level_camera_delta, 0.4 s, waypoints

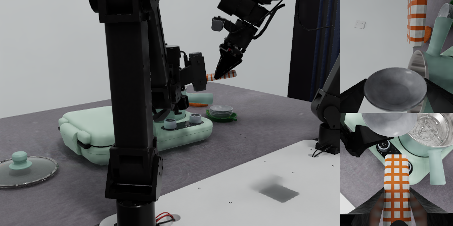R 125 162 945, -48 87 7, 12 -1 99, 33. L 11 165 945, 13 2 99, 17 98 -4, 78. Camera 361, 0 27 96, 100 0 0

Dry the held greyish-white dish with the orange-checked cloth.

R485492494499500501488 L499503498500499500488
